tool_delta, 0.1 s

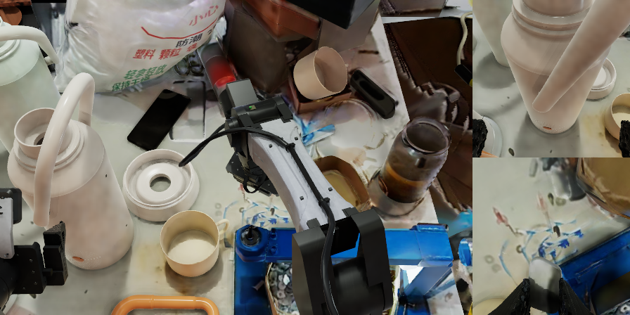R 51 752 469, 13 97 22, 86 0 -50, 21. L -281 579 285, -2 53 85, 100 1 2, 94. Camera 886, 0 82 57, 100 0 0

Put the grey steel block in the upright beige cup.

R484471496501492481494 L500500500
